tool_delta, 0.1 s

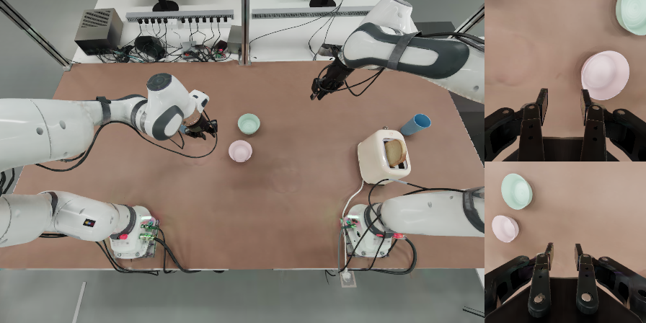R 305 647 529, -27 96 -7, 92 27 26, 30. L -152 733 394, 20 98 6, 96 -21 19, 36. Camera 932, -1 94 35, 100 1 0

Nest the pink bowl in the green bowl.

R500500500500500500499 L482516533497499496501
